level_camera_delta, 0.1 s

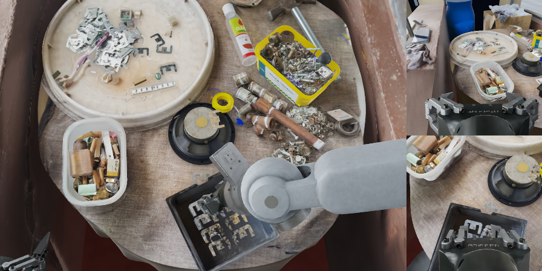R 12 951 266, -31 92 24, 74 7 66, 44. L -319 829 174, 15 57 81, 98 1 -19, 102. Camera 1024, 0 92 39, 100 0 0

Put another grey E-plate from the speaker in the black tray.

R493490530487518491509
